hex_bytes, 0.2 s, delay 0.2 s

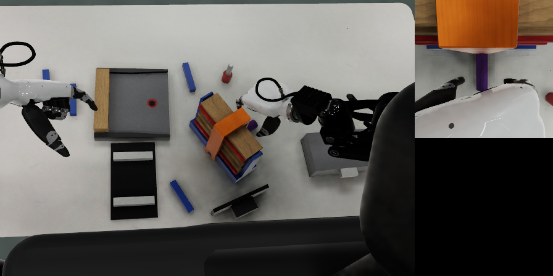R 221 842 416, -21 97 -15, -61 -1 79, 59, tips -35 103 225, -28 178 203, -40 120 159, -60 125 150, -80 130 142. L -125 702 306, 71 57 -41, 32 25 91, 93, tips 34 83 226, 22 197 199, 41 123 159, 61 128 151, 82 134 144. Camera 879, 13 91 40, 99 -14 0

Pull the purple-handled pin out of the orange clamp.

7E37FF849800800800821800800800800800800800800800800800800800800800800800800800800800000800800800800800800800800800800800800800800800
